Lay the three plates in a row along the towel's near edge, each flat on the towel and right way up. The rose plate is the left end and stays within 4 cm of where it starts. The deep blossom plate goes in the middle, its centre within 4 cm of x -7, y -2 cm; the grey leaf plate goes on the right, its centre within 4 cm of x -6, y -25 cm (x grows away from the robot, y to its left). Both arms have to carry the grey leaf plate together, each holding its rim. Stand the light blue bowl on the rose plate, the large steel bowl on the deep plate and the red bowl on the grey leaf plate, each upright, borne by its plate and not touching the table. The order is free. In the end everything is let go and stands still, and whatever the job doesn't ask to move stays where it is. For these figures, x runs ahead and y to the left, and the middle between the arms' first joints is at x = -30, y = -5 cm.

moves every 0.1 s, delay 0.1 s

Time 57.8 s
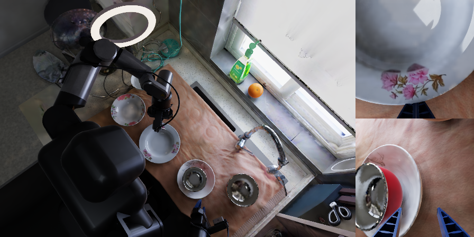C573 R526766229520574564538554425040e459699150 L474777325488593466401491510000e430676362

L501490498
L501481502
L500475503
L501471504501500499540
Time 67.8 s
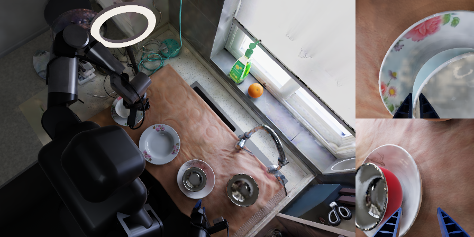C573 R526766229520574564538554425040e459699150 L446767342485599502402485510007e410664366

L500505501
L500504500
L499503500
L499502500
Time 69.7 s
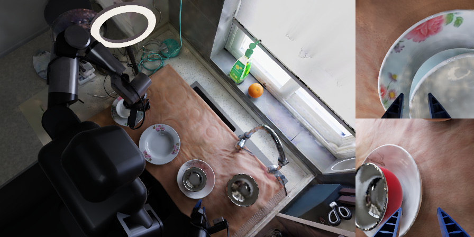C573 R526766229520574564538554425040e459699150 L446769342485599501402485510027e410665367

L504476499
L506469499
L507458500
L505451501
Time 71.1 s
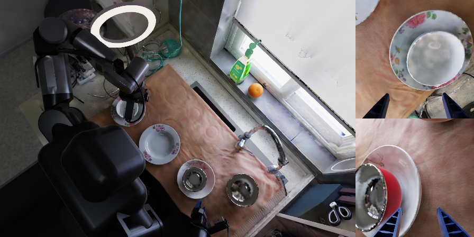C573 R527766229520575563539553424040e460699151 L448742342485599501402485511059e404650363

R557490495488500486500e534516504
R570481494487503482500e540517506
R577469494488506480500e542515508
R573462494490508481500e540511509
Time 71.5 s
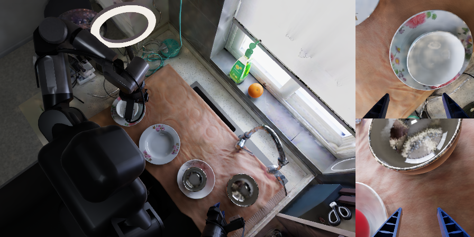C573 R551761225538579548544530415040e473705152 L448742342485599501402485511059e404650363

R562461495494508483500e533507508
R539471497497505489500e520504506
R516487498499502495500e508502503
R504497500
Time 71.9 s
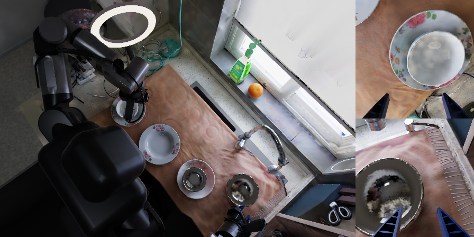C573 R571749223556574537541514410040e484708155 L448742341485599501402485511059e404650363

hold
hold
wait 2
R501510500
R503520501
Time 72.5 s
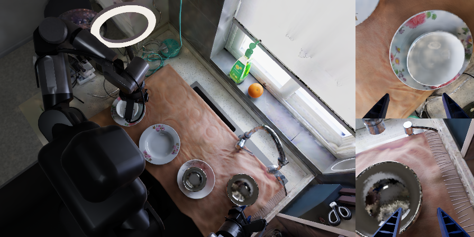C573 R572749223557573537541514410040e484708155 L448742341485599501402485511059e404650363

R506530503
R509533507
R506521505
R509517507
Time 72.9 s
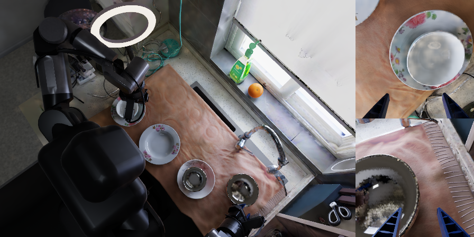C573 R574760224557573537540514410040e484713158 L448742341485599501402485511059e404650363

R515519509
R513519510
R510513508
R507508505
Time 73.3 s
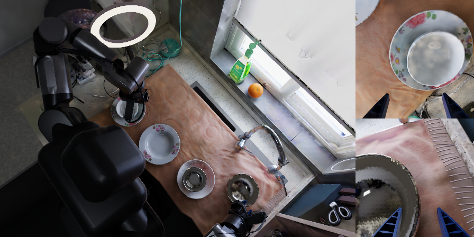C573 R579767227557573537540514410040e487716161 L448742341485599501402485511059e404650363

R505506504
R503503502500500500460
R501501501500500500460
R501500500500500500475
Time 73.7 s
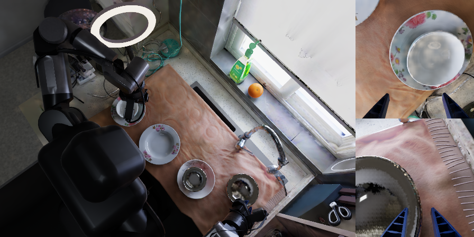C573 R580769228557573537540514410016e489717163 L448742341485599501402485511059e404650363

R500500500500500500494
R501500500500500500495
R501500500500500500495
hold
R500496500
R500493500
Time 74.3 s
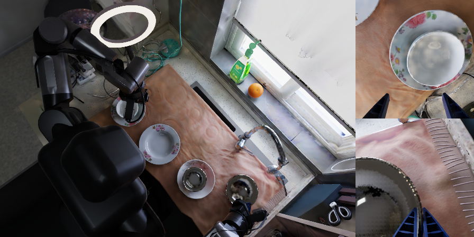C573 R580769228557574537540514410006e489717163 L448742341485599501402485511059e404650363

R500485500
R500481500
R500472500
R498465500
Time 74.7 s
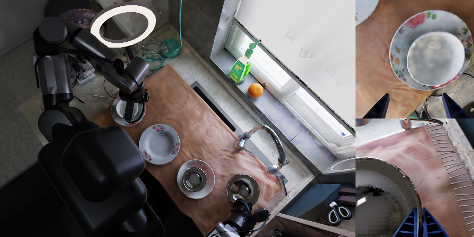C573 R580763229557574537540514410006e491715162 L448742341485599501402485511059e404650363

R496467503
R493474504
R494486503
R498494501
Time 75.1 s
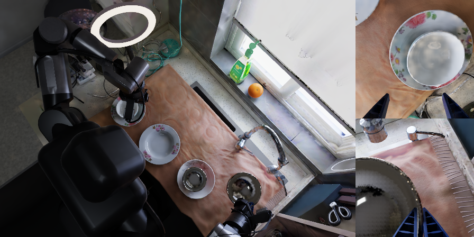C573 R578752230557573537540514410006e493712160 L448742341485599501402485511059e404650363

hold
hold
hold
R490493509500493500495
R481486518500486500495
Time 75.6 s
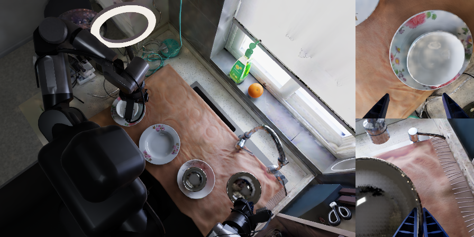C573 R577751231556574538542514410006e493711160 L448742341485599501402485511059e404650363

R486488514500489500495
R485495515499489499495
R479499522500485500495
R482500519500488500495
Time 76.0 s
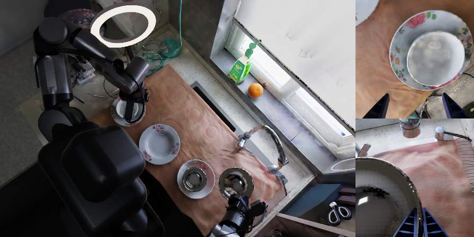C573 R570747238548574547558514420006e494708158 L448742341485599501402485511059e404650363

R483500517500489500495
R477500523500485500495
R481500519500488500495
R482500519500488500495
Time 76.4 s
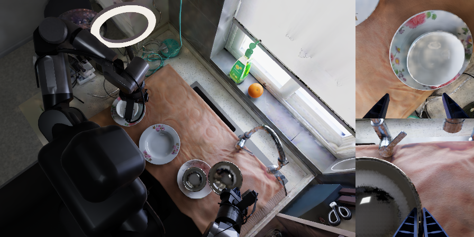C573 R563747245540574555570514430006e495706157 L448742341485599501402485511059e404650363

R477499525500485500495
R481499521501487500495
R480499522501487500495
R477500524500486500495
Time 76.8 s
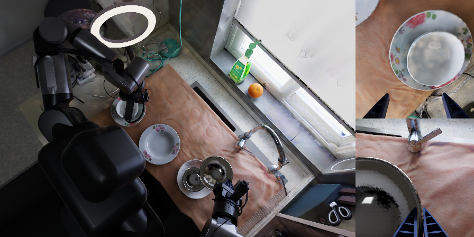C573 R554747253529574561582514444006e498705158 L448742341485599501402485511059e404650363

R480499522500487499495
R479498522501487499495
R476499525501486500495
R478499523500487500495
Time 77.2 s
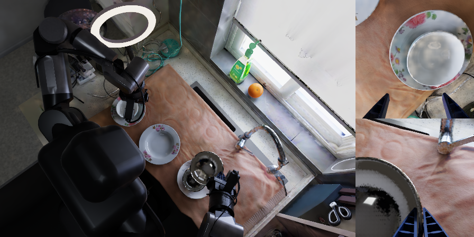C573 R545748263516574566592514463006e503704161 L448742341485599501402485511059e404650363

R478498523500487500495
R475499525500486500495
R477499523500487500495
R476499522500487500495
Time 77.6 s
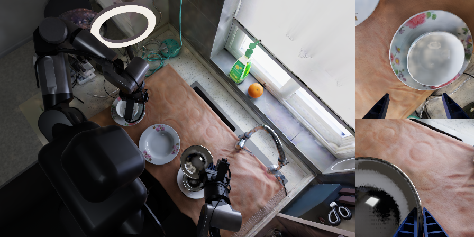C573 R535747272503574567597514481006e510704165 L448742341485599501402485511059e404650363

R474500524500486500495
R476499523501487500495
R476499524501487500495
R473499524500486500495
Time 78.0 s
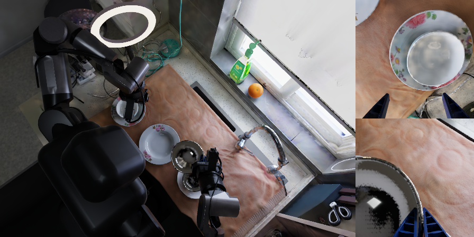C573 R525747281491574567599514499006e516706173 L448742341485599501402485511059e404650363

R473498524500486500495
R473498524501487500495
R472499525501486500495
R472499524500486500495
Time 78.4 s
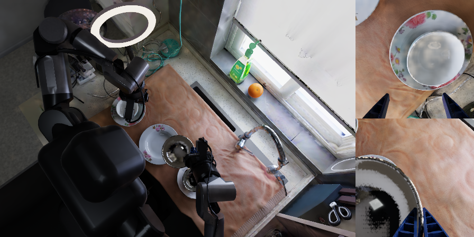C573 R514747290478574564597514518006e522710183 L448742341485599501402485511059e404650363

R472499524500487501495
R471499524501486501495
R470499523501486500495e512499532
R471504522500487500495e510498531
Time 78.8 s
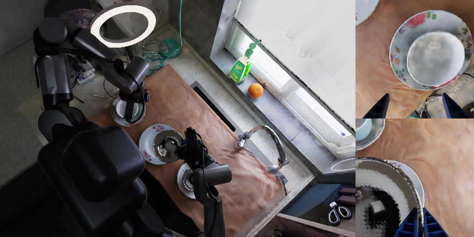C573 R503748299466574558592514536006e525713196 L448742341485599501402485511059e404650363

R472510522500487500495
R471513522500487500495
R482508514500493500495
R490514507500496500495
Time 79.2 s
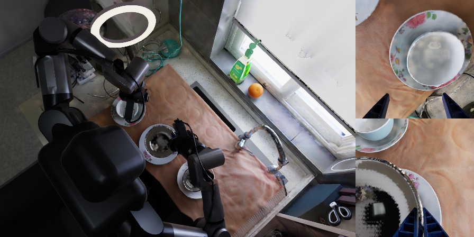C573 R492751307456574552585514551006e527714207 L448742341485599501402485511059e404650363

R495522505e498503502
R493524504500498501495e497504502
R495520502
R496516503500498500495
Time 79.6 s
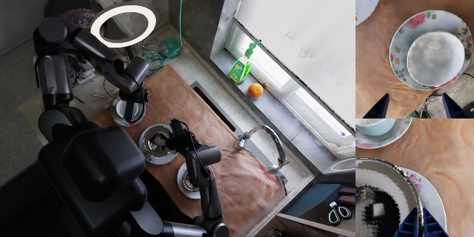C573 R490758309455574550583514554006e526716210 L448742341485599501402485511059e404650363

R496510502
R498508501
R499508501
R499508501
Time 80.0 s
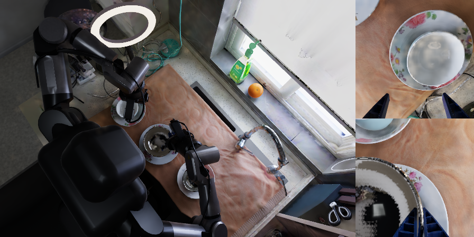C573 R489763309454574550582513556006e525718210 L448742341485599501402485511059e404650363

R499507501
R499506501
R499507500
R499506500
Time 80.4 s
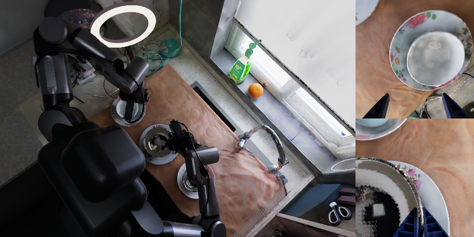C573 R489765309454574550582513556006e524718210 L448742341485599501402485511059e404650363

R499505500
R499503501
R499501501
hold
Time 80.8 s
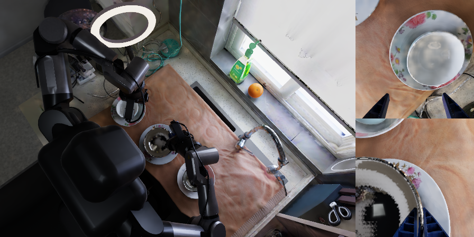C573 R489767309454574550582514556006e524719210 L448742341485599501402485511059e404650363

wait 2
R499501501500500500523
R499501500500500500523
R500500500500500500517
hold
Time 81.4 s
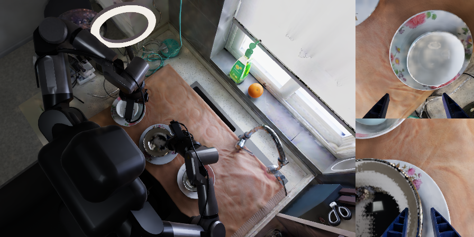C573 R488767309454574550582514556026e524719210 L448742341485599501402485511059e404650363

hold
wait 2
R503495496
R506491493
R511481489
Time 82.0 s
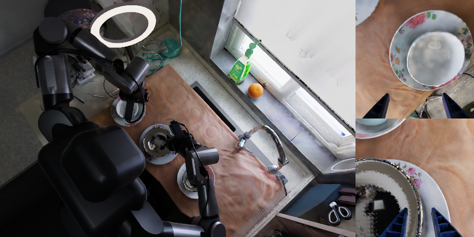C573 R489765309454573550582514556027e525718209 L448742341485599501402485511059e404650363

R514474486
R513460489
R509450493
R506451497501500499533
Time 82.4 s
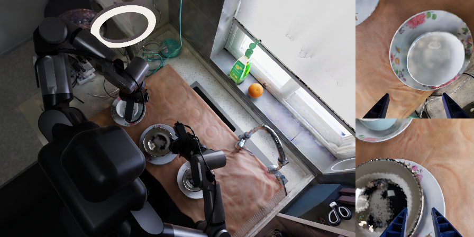C573 R493753304453574549582515555027e528713206 L448742341485599501402485511059e404650363

R505459498501500499533
R503477499501500499520
R502492500e506489500
Re504493499
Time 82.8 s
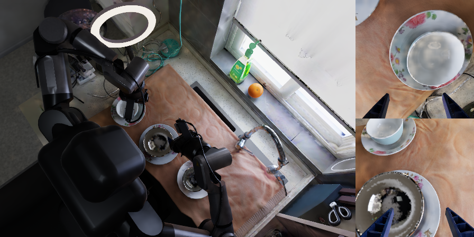C573 R495740303454573550582514555059e532706206 L448742341485599501402485511059e404650363

hold
hold
hold
hold
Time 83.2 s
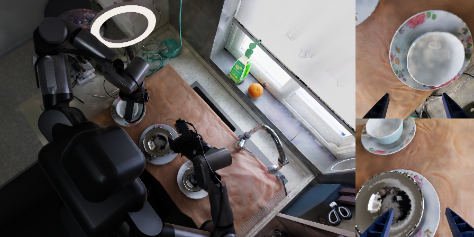C573 R495740303454573550582514555059e533705206 L448742341485599501402485511059e404650363

hold
hold
hold
hold
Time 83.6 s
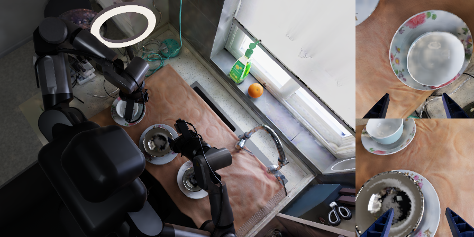C573 R495740303454573550582514555059e533705206 L448742341485599501402485511059e404650363

hold
hold
hold
hold
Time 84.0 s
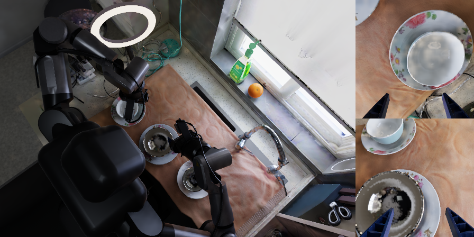C573 R495740303454573550582514555059e533705206 L448742341485599501402485511059e404650363

hold
hold
hold
hold
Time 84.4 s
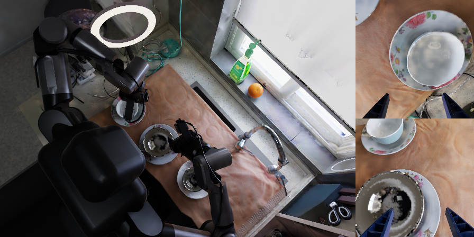C573 R495740303454573550582514555059e533705206 L448742341485599501402485511059e404650363

done
